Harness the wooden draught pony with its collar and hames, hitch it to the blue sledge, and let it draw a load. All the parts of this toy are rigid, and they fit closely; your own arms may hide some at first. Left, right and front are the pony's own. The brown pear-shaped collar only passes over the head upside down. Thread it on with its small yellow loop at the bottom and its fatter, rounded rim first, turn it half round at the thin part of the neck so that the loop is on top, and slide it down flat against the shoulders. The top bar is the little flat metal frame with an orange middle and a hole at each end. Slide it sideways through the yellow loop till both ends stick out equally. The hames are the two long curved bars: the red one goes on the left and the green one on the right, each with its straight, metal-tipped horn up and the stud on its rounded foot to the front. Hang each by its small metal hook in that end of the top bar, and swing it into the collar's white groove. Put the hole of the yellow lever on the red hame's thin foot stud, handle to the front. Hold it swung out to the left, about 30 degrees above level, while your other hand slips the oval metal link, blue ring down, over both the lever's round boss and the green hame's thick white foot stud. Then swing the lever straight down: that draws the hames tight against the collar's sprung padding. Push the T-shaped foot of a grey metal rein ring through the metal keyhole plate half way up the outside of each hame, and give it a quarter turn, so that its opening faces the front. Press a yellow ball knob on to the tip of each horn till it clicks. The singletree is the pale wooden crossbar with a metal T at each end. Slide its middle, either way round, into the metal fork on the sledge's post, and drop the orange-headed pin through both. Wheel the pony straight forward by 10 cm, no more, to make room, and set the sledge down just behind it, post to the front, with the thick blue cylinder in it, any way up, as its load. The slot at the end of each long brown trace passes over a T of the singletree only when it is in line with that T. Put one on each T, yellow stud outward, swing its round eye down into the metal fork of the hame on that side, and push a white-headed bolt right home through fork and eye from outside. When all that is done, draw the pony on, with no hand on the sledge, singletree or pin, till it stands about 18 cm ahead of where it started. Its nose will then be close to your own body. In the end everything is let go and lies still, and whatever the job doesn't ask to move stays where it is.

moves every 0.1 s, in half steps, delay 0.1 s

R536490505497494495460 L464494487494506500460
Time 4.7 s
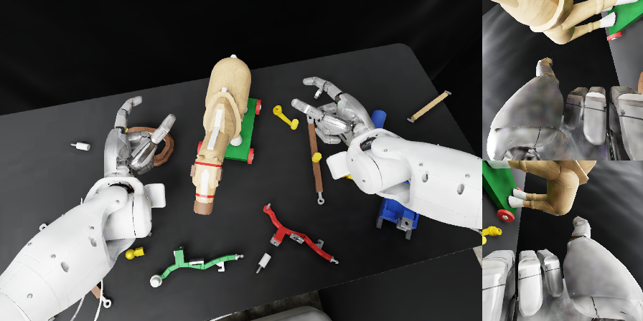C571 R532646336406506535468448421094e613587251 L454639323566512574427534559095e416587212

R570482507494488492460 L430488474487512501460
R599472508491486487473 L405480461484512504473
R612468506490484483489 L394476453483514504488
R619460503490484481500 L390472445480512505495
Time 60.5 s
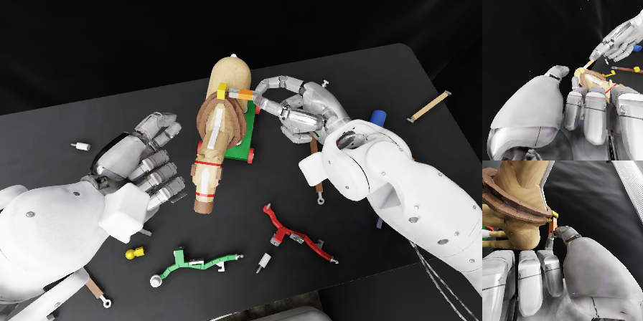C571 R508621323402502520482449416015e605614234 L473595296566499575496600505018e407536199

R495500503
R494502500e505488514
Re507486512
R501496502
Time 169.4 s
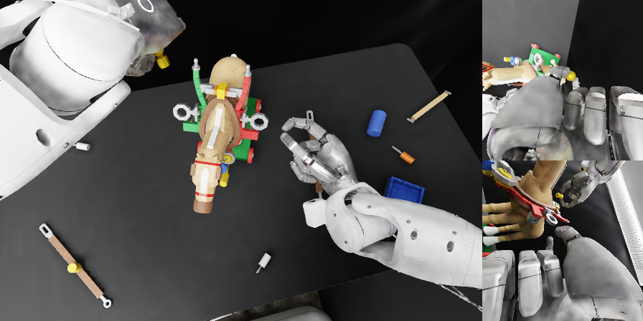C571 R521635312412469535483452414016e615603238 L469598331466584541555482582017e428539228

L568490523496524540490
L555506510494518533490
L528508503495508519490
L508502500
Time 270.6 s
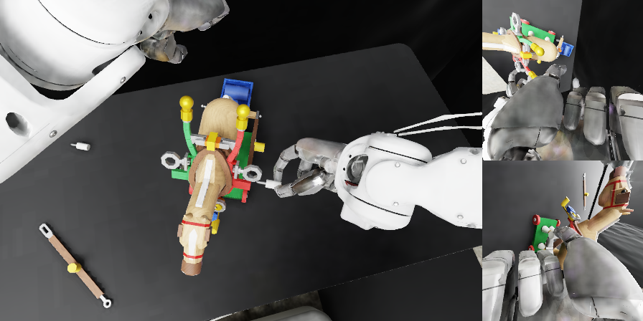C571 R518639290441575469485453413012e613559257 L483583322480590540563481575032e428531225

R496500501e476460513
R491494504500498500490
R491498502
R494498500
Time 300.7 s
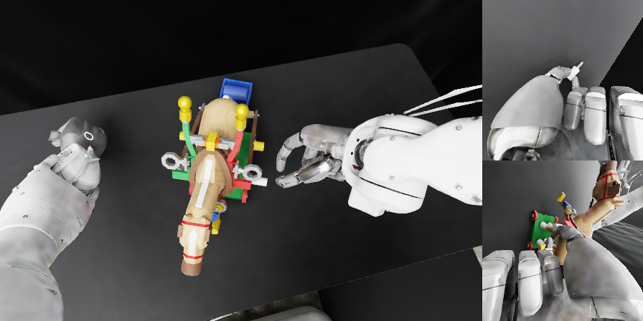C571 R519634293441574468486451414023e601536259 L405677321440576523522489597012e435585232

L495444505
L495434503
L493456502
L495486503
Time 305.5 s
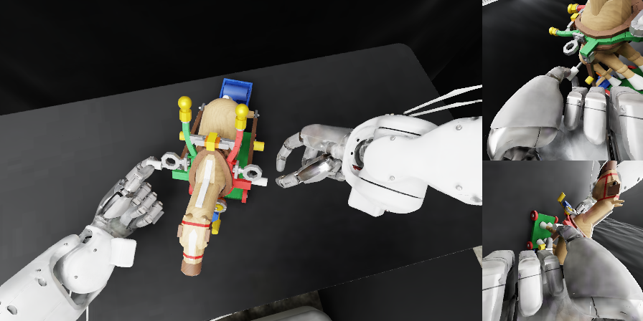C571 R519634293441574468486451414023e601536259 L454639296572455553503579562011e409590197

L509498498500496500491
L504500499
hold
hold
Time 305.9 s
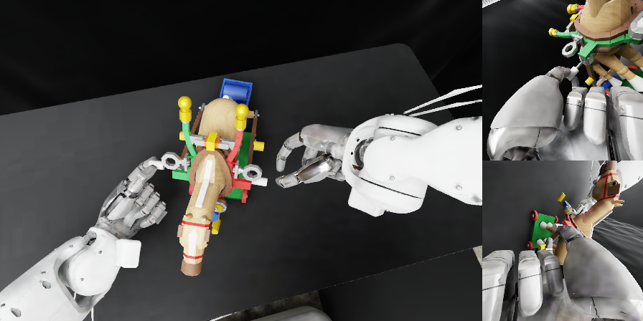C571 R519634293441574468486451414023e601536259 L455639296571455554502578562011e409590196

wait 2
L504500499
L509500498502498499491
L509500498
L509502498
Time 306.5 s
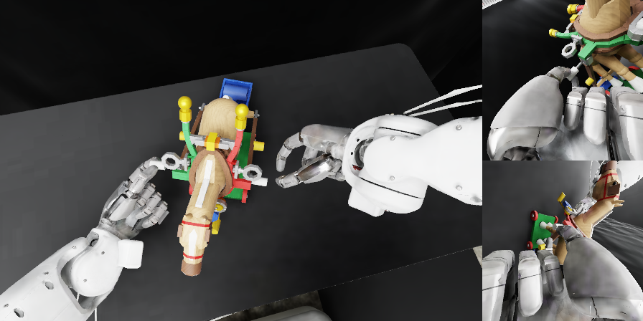C571 R519634293441574468486451414023e601536259 L456639296570454554502578563011e409590197

L509500498
L511500499
L511500499
L513500499e502512490
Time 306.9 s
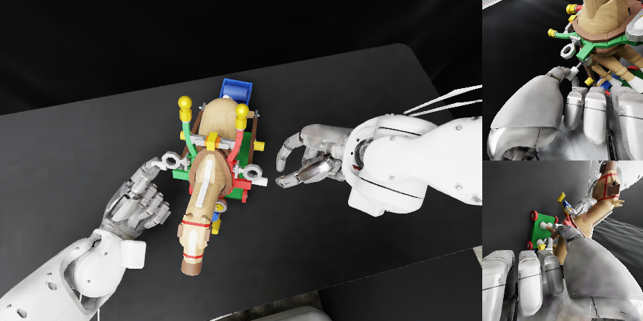C571 R519634293441574468486451414023e601536259 L457639296570454555501578563011e409591196

L509500498e503512488
L509502498
L508500500
L509500498
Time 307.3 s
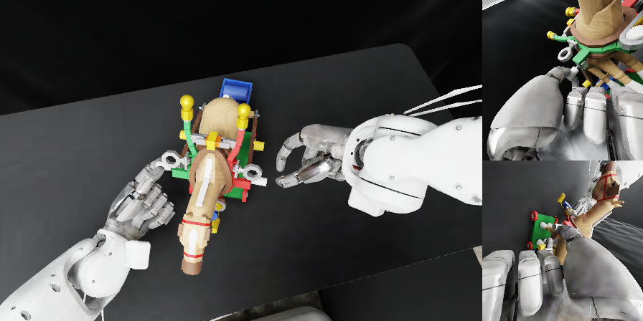C571 R519634293441574468486451414023e601536259 L459639296570454554502578563011e410592195

L507500498
L507500498
L509500498
L506500500
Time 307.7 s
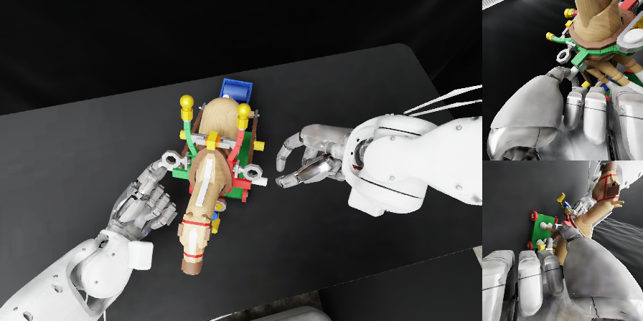C571 R519634293441574468486451414023e601536259 L460639295570454555502578563011e410593195

Le502508492
Le502508492
L505502497
hold
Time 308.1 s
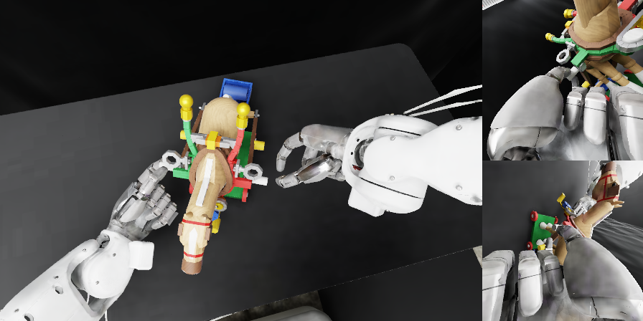C571 R519634293441574468486451414023e601536259 L460639295570454555501578563011e410594195

hold
hold
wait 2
L500500500500500500516
L500500500500500500516
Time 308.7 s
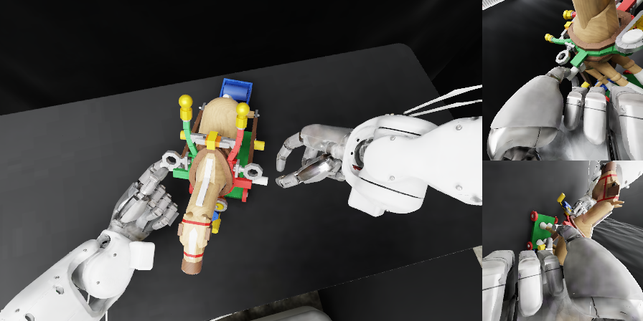C571 R519634293441574468486451414023e601536259 L460639295570454554502578563011e410594195

L500500500500500500512
hold
hold
hold
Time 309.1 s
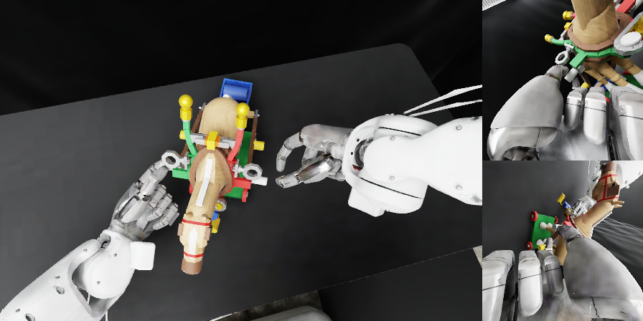C571 R519634293441574468486451414023e601536259 L461639295571454554502578563022e410594194

hold
L489506493
L479514484
L467522475
L460526469
L476516482
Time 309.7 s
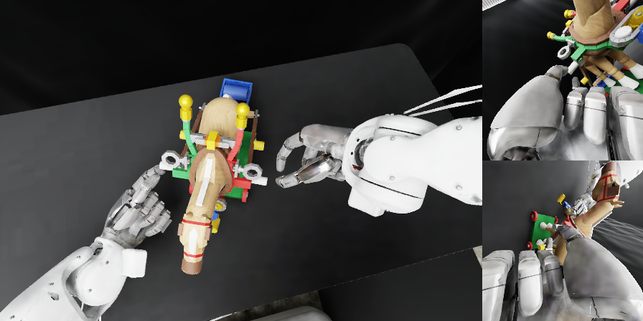C571 R519634293441574468486451414023e601536259 L455642291570454554502578563022e410594193

L495504495
hold
hold
hold
R508526500499504496476 L479488511501496502476
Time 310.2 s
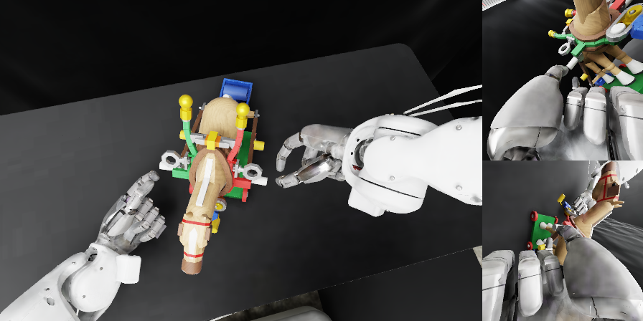C571 R519634293441574468486451414023e601537259 L454644290570454554502578563022e409593191

R516552502499506489476 L459478523501492502476
R490540498500502492500 L480470530504496499500
R460516494 L511468532
R474506496e467494510 L528478521503502497500
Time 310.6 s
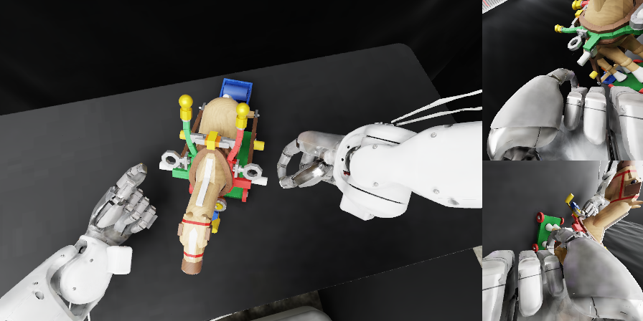C571 R518640293443577469481452414000e597539261 L450639294569453556500576565000e409592192

R495502497e481488501 L532490510
L519498505
L506500501
hold
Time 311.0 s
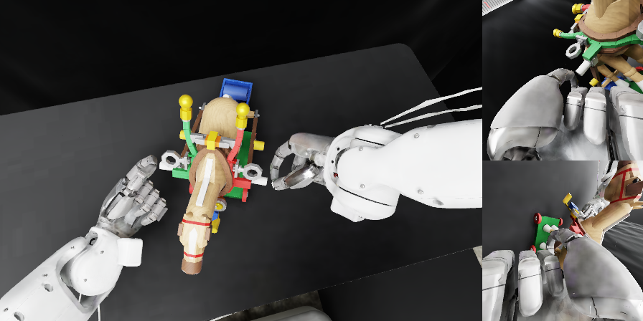C571 R516641293444577469481452414000e593538262 L454637297569452554501576565000e410593194

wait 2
R498500501 L502500500
R494500500 L504500499
R492500500 L507500498
R496502501 L504500499500502498500
R496502501 L504500499
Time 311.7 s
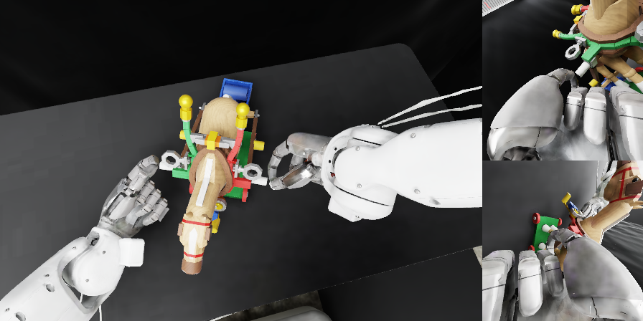C571 R515641293443577469482452414000e592538263 L455636297569451554501575566000e410593194

R494500500 L509502498
Re485490500 L506502500
R498500501e484490500 L504500499
R496500501 L504500499e502510490
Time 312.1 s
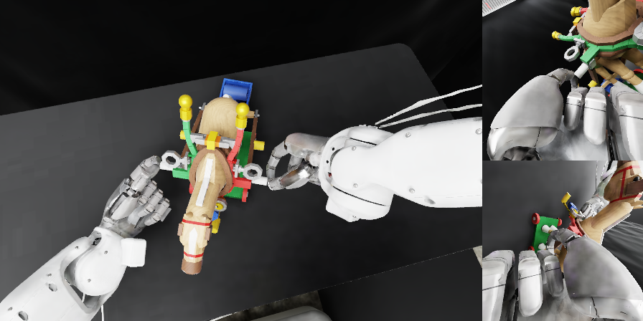C571 R514641293443576469481452414000e590537263 L456636297569451554502575566000e410593194

R496500499 Le502510490
L502504499
hold
hold
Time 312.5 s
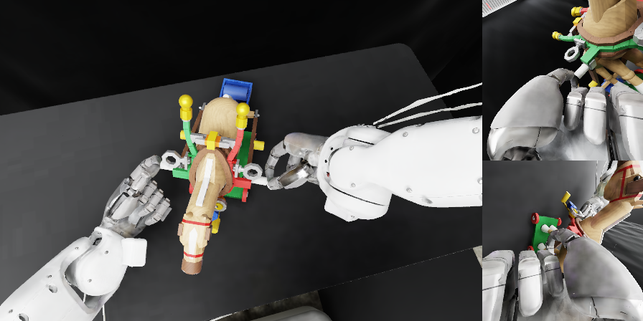C571 R514641293444577469481452414000e589537263 L456636297568451554502575566000e410595193

hold
hold
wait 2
R515500500 L483502502
R528500497 L466500504
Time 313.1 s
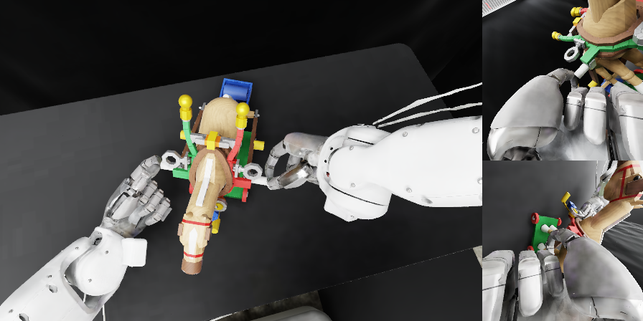C571 R514641293444577469481452414000e590537263 L456637297569451554502575566000e410594193

R540504496 L459504506501500513500
R547508495500500502500 L459510508504500524500
R545534501497500505500 L472522505507502537534
R544556507496500509500 L483530502508504549534
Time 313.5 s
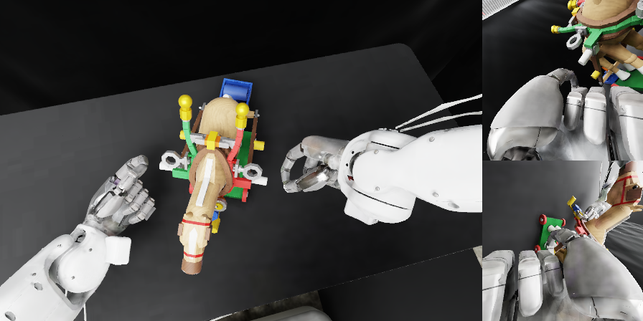C571 R523643292443576469482451414000e595537261 L449639297576460552493574567006e409593193

R537560501496500507500 L491534502510508552522
R529552501497500505500 L496536501512508550500
R516528500 L510536501513510549500
R504508499 L518534502513514549500
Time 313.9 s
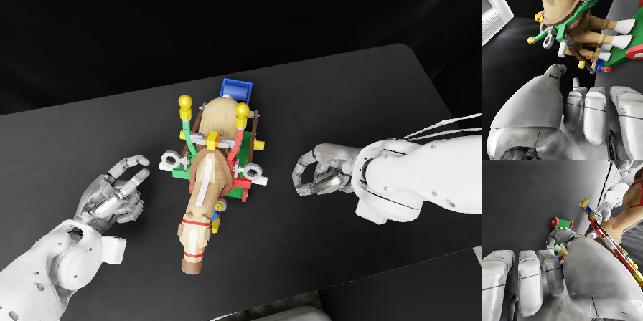C571 R529654293439572467485449416000e599545262 L449647297589489544471562573032e409591196

R500500500 L528530505517516548500
L535528507517516546500e510508517
L543526509519518546500e512510517
L544526507520520544500
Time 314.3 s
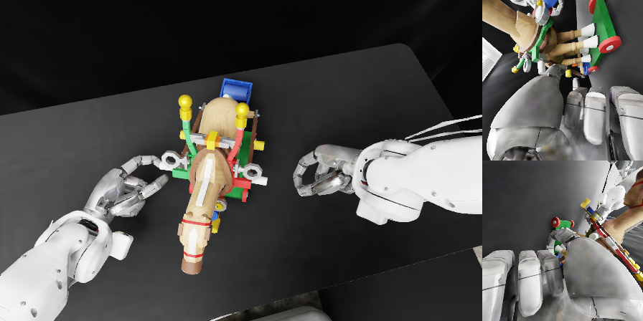C571 R530654293439572467485448416000e599546262 L456653298592519533462540583032e411592200

L545522509522520543500
L545520509523520541500
L543516509523520539500
L541514510525520539500
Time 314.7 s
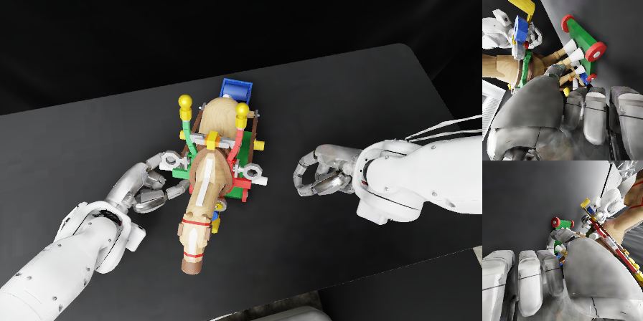C571 R530654293439572467485448416000e599546262 L467658299586544524467513594032e414592205

L523506508515512522500
L505498503
hold
hold
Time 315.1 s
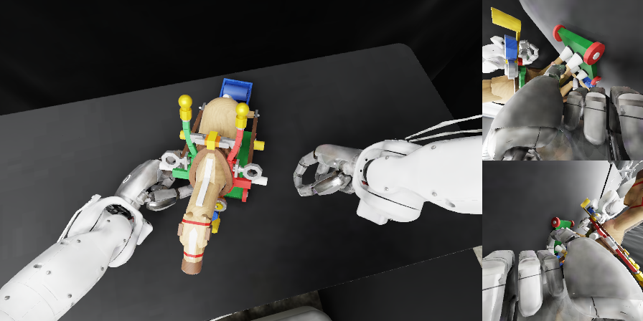C571 R530654293439572467485448416000e599546262 L472660300581554522473501596032e416592209

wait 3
L505500503
L513500505
L517502504
L516502504
L512502503
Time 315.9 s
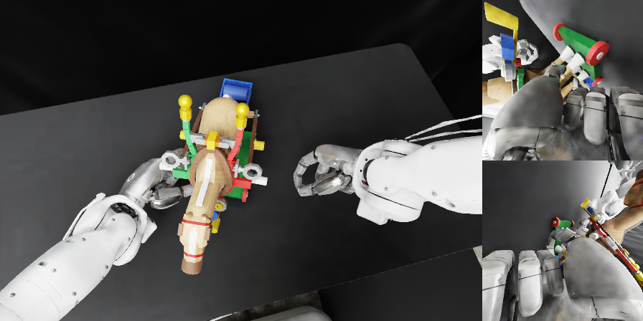C571 R530654293439572467485448416000e599546262 L474660301581554522473501596032e417592210

L510502502
L510502502
L510502502
L508502502
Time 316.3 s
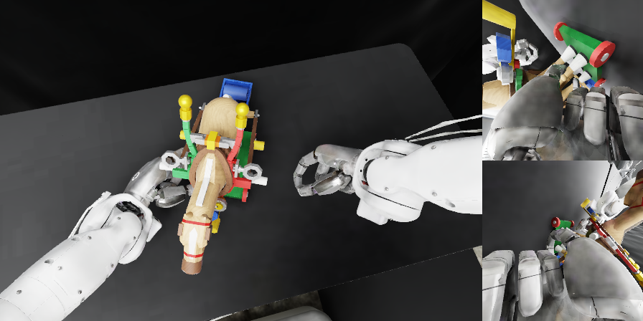C571 R530654293439572467485448416000e599546262 L476660301581554522473501596032e417593210

L508502502
L508502502
L506502501
L506502501
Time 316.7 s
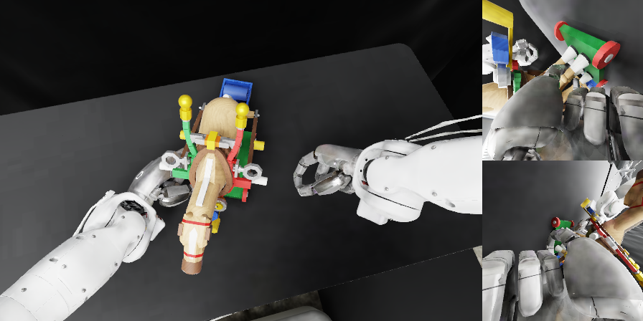C571 R530654293439572467485448416000e599546262 L478660302581554522473501596032e418593211

L506502501
L506502501
L508504502
L508504502
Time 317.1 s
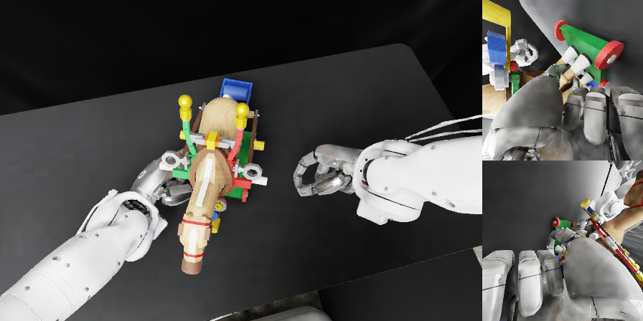C571 R530654293439572467485448416000e599546262 L479660302581554522473501596032e419593212

L506502501
L506502501
L506502501
L502502500500498500478
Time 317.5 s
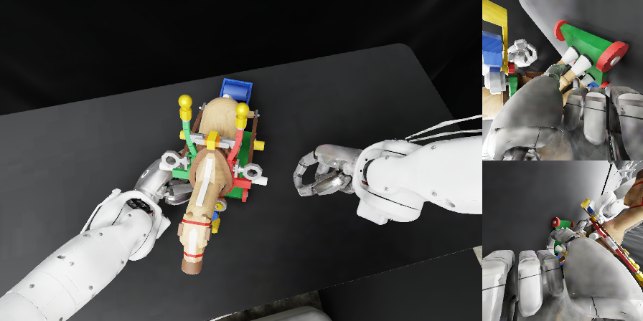C571 R530654293439572467485448416000e599546262 L481660303581554522473501596032e420594212

L500502500500498500478
L500500498500500500494
hold
hold
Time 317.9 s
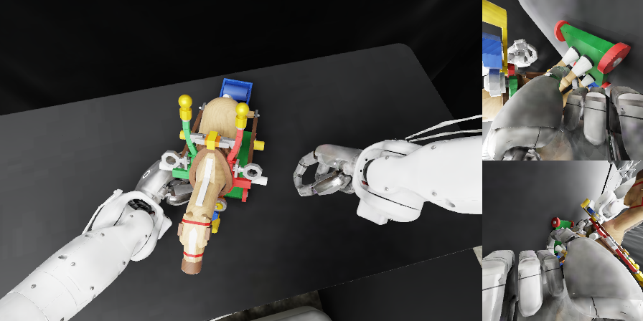C571 R530654293439572467485448416000e599546262 L481660303581554523473501596016e420594212

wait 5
L498500491500500500486
L497500481500500500486
L496500476500500500486
L494500474
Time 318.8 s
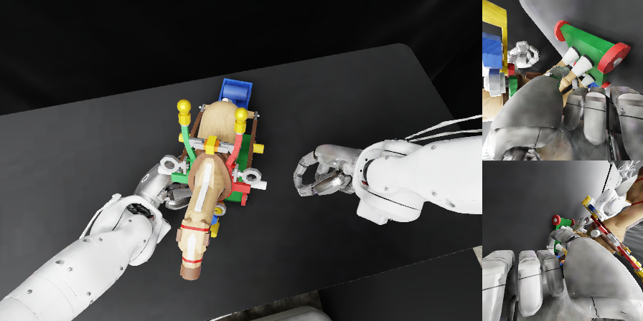C571 R530654293439572467485448416000e599546262 L481660300581554522473501596016e418594211

L495500478
L497500479
L496500476
L496500476
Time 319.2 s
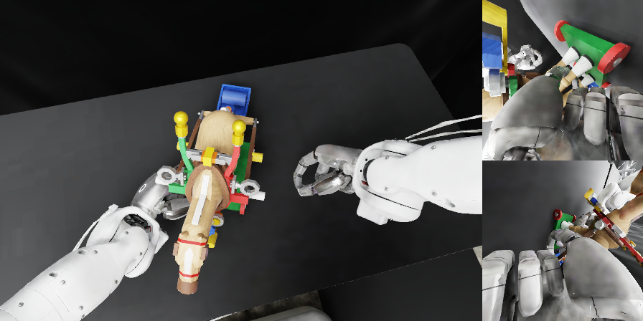C571 R530654293439572467485448416000e599546262 L480660295581554522473501596016e416593208

L496500483
L496500484
L496500483
L498500483
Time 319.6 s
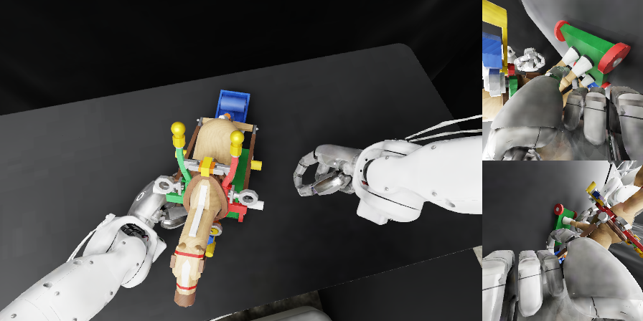C571 R530654293439572467485448416000e599546262 L479660291581554522473501596016e414592205

L498500485
L497500489
L498500491
L499500489
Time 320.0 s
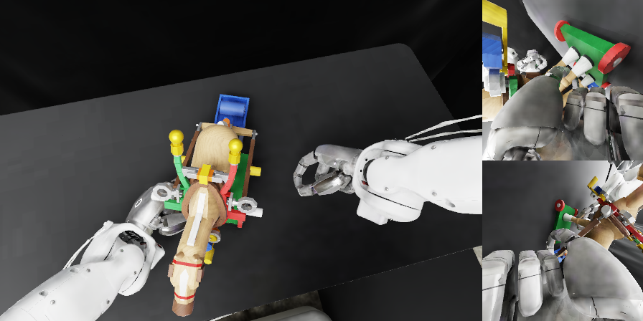C571 R530654293439572467485448416000e599546262 L479660288581554522473501596016e412591203

L499500489
L498500491
L498500493
L498500493
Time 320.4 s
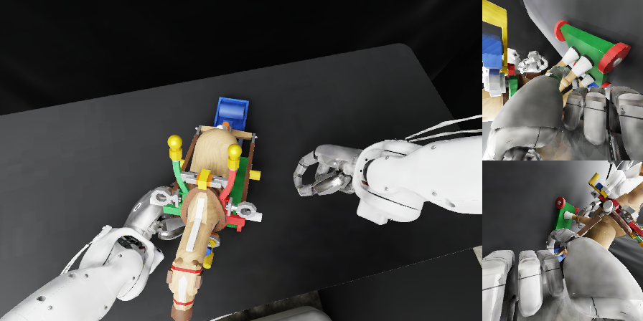C571 R530654293439572467485448416000e599546262 L478660286581554522473501596016e411591202

L498500493
L498500493
L500500494
L500500494
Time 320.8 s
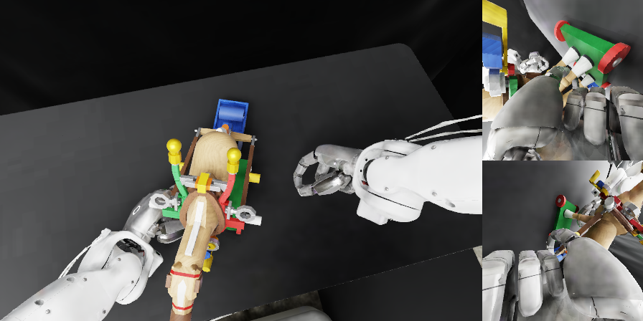C571 R530654293439572467485448416000e599546262 L478660284581554522473501596016e411590201

L500500494
L498500493
L498500493
L500500494
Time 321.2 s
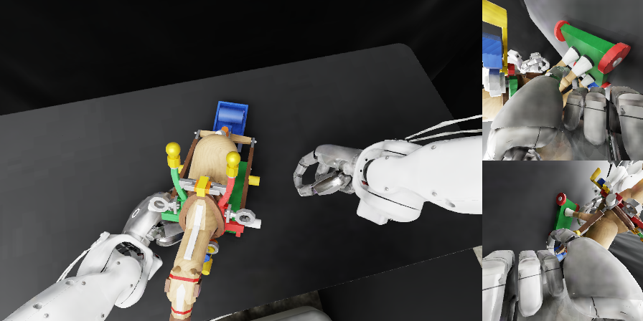C571 R530654293439572467485448416000e599546262 L478660283581554522473501596016e410590200

L500500494
L499500496
hold
hold
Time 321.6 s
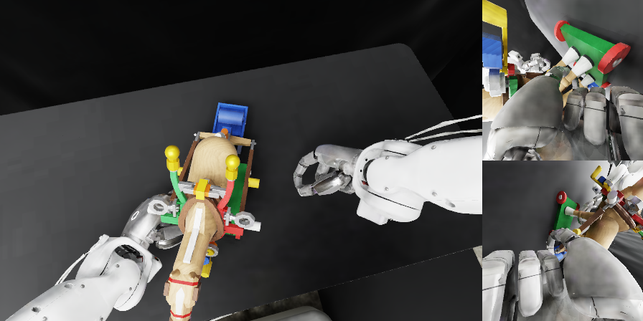C571 R530654293439572467485448416000e599546262 L478660282581554522473501596016e410590199

hold
hold
L500500500500500500521
L500500500500500500521
L500500500500500498516
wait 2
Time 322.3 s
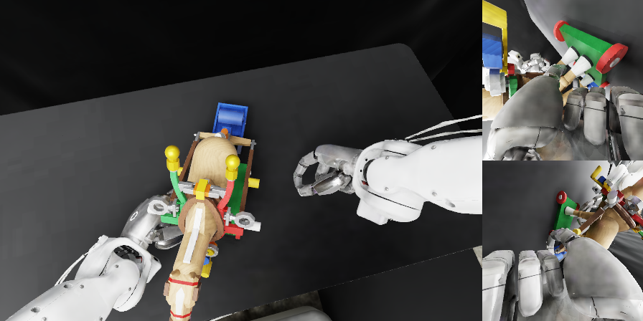C571 R530654293439572467485448416000e599546262 L477661282581554523473501596032e410590199

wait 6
R500500500500500500540 L486498497
R500500500500500500540 L473496491
R500500500500500500535 L458494487
R500500500500500500514 L450492487
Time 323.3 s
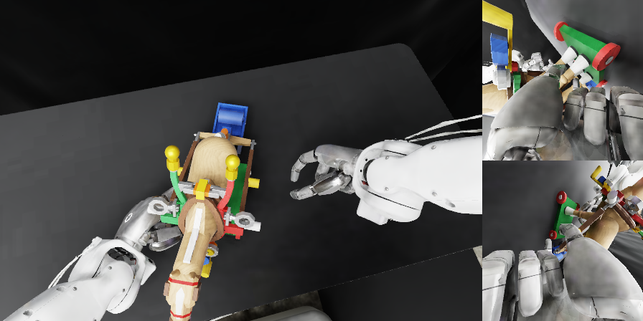C571 R530654293439572467485448416038e599546262 L474660280582553522473501596032e409589197

R500500500500500500506 L434488483
L422486480
L428488482
L440490485
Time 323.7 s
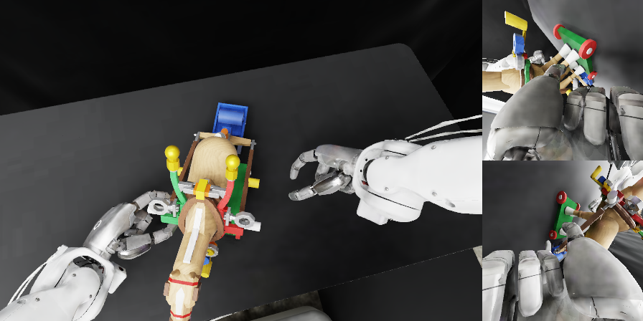C571 R530654293439572467485448416047e599546262 L460658276582553522473501596032e405585191

L467494492
L490498498
hold
hold
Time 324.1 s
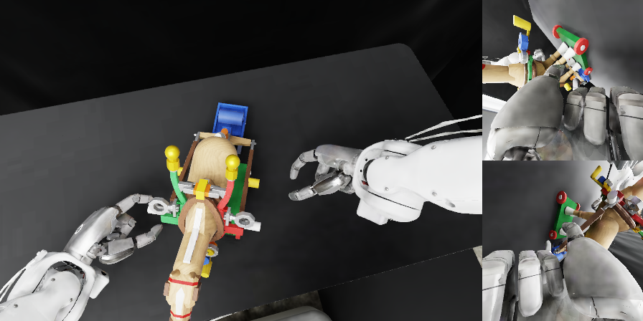C571 R530654293439572467485448416047e599546262 L454657275582553523473501596032e404583189

hold
hold
hold
hold
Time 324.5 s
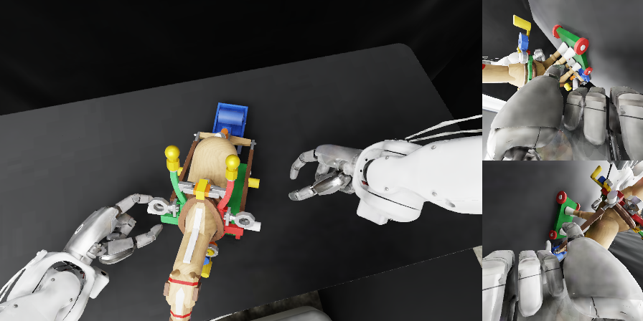C571 R530654293439572467485448416047e599546262 L454657275582553523473501596032e404583189

hold
hold
hold
hold
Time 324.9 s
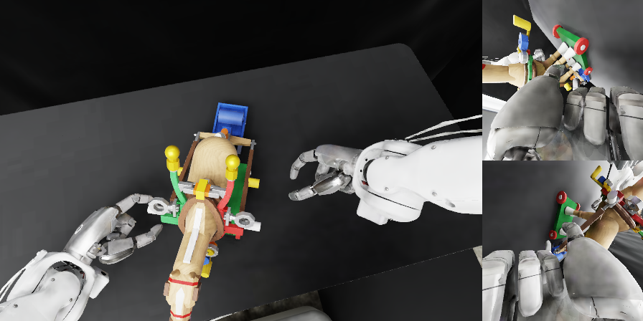C571 R530654293439572467485448416047e599546262 L454657275582553523473501596032e404582189

hold
hold
hold
hold
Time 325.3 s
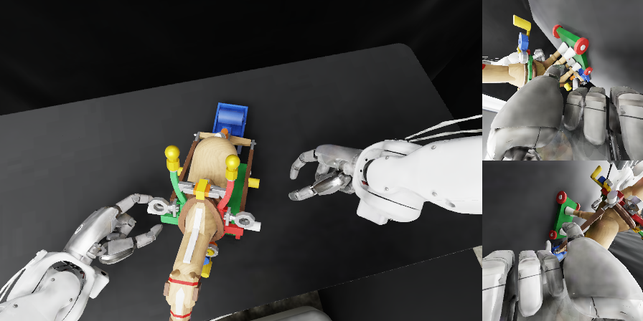C571 R530654293439572467485448416047e599546262 L454657275582553523473501596032e404582189

done
